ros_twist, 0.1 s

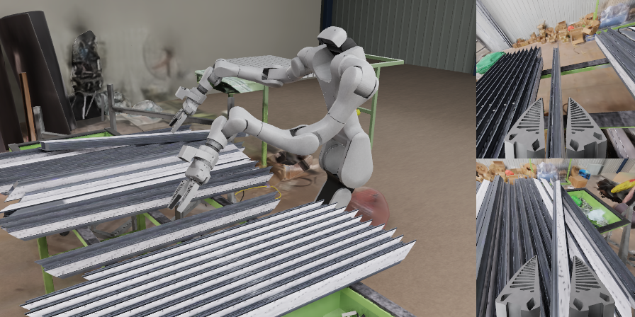R 502 -689 249, 61 -15 -78, -13 -99 9, 85. L 691 180 220, 64 34 -68, 25 -94 -24, 62. Camera 1019 1682 955, -33 -88 -34, -94 35 0

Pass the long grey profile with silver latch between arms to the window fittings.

right_twist: {linear: {x: 0.190, y: -0.011, z: -0.031}, angular: {x: -0.01, y: 0.02, z: 0.08}}
right_gripper: {position: 0.086}
left_twist: {linear: {x: 0.000, y: 0.000, z: 0.000}, angular: {x: 0.00, y: 0.00, z: 0.00}}
left_gripper: {position: 0.064}
